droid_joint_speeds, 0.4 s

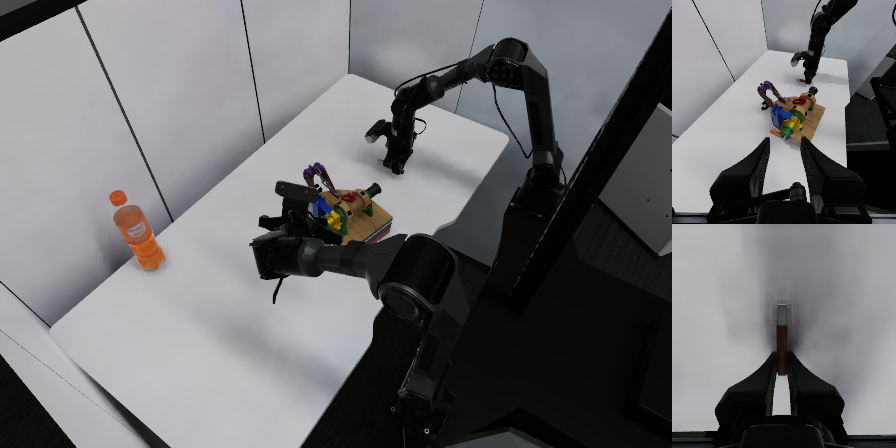R joints 11 117 -68 -2 47 13, 351 -241 22, -1 0 -100, -2 -100 0, 11. L joints 6 91 -58 -64 63 111, 341 165 210, 26 -77 -58, -95 -32 -1, 39. Camera -38 620 937, 36 -51 -78, -82 -57 0

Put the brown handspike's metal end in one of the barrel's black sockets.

[0.09, -0.04, 0.04, 0.04, -0.03, 1.36, 1.00, 0.00, 0.00, 0.00, 0.00, 0.00, 0.00, 0.60]
